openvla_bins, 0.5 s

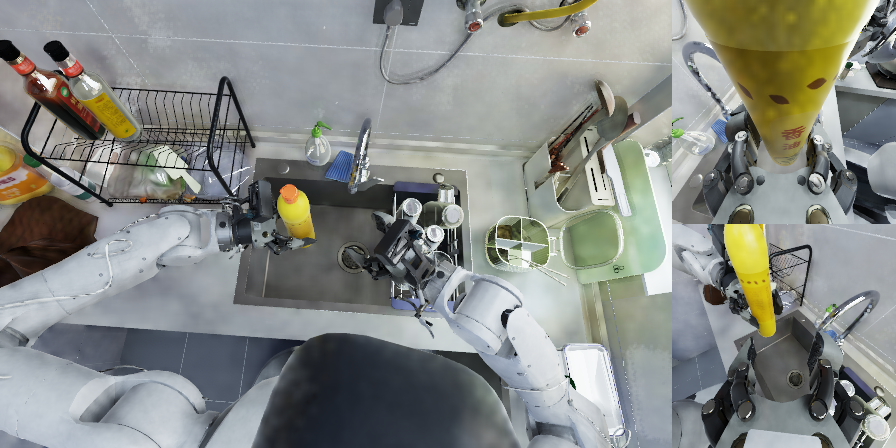R 46 18 624, -77 -49 41, 61 -75 25, 75. L -53 2 681, 97 -9 20, 15 93 -33, 59. Camera 931, 0 -32 -95

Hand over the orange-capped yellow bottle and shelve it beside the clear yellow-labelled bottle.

149 135 134 126 130 129 161 109 123 125 128 123 117 39
